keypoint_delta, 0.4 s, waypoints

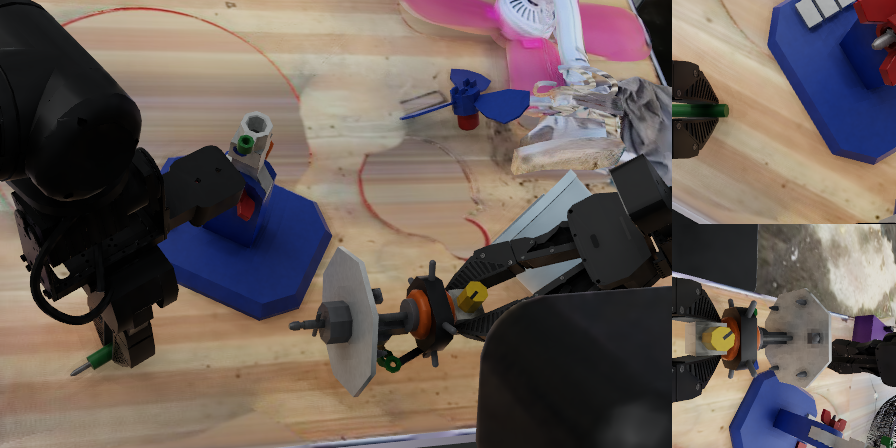R 281 753 384, -71 68 -17, -22 1 97, 30. L -25 824 356, 2 100 2, 61 0 -79, 13. Camera 850, 18 84 51, 98 -21 0

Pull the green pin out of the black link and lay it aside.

R465500539543500452520499414 L498511503507499481487500508
